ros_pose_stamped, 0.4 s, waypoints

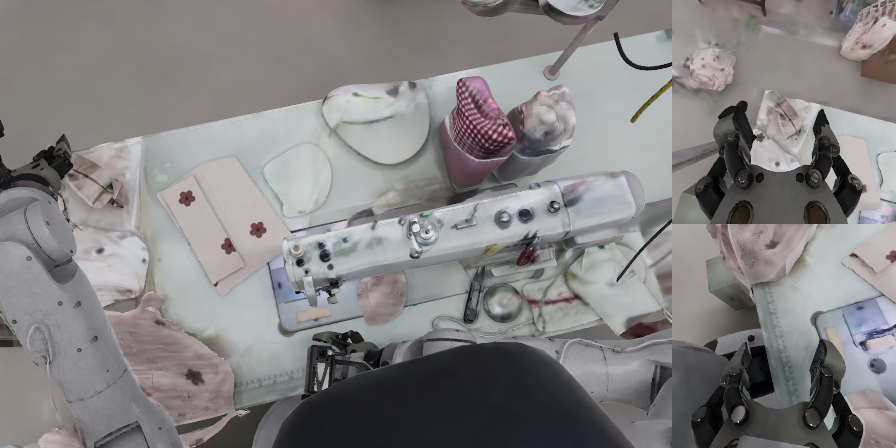R 173 64 58, 15 77 -62, 95 -28 -11, 86. L 578 412 201, 74 20 -64, 26 -97 0, 84. Camera 211 25 1006, 20 -4 -98, -22 -98 0
right_pose: {position: {x: 0.1730, y: 0.0643, z: 0.0576}, orientation: {x: -0.735, y: -0.521, z: -0.314, w: 0.300}}
right_gripper: {position: 0.0858}
left_pose: {position: {x: 0.5778, y: 0.4120, z: 0.2006}, orientation: {x: -0.899, y: -0.119, z: -0.419, w: 0.055}}
left_gripper: {position: 0.0837}

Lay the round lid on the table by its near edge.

right_pose: {position: {x: 0.1749, y: -0.0926, z: 0.0561}, orientation: {x: -0.763, y: -0.470, z: -0.369, w: 0.246}}
left_pose: {position: {x: 0.5778, y: 0.4119, z: 0.2008}, orientation: {x: -0.899, y: -0.120, z: -0.418, w: 0.055}}
left_gripper: {position: 0.0852}
